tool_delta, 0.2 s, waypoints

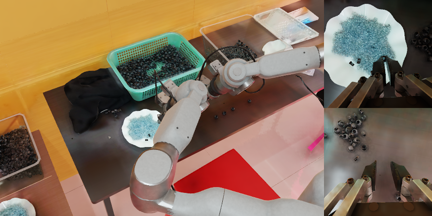R 154 975 874, -28 90 32, 74 -1 68, 27. L -6 973 780, -32 89 33, 71 0 70, 5. Camera 1031, 0 75 66, 100 0 0

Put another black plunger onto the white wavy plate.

R510491506500500501500 L499490501499500502495
